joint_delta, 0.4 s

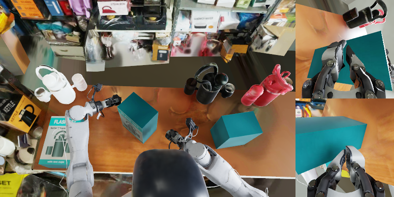R joints -61 -44 50 -126 45 52 -9, 427 -68 177, 63 52 -58, -31 -52 -80, 0. L joints 44 -72 -94 -60 10 -17 -73, 603 210 215, 51 -82 -27, -30 -47 83, 0. Camera 75 30 1210, 47 2 -88, 3 -100 0

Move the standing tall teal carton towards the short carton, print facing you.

R467299409482515553159500 L461496506597475471478500
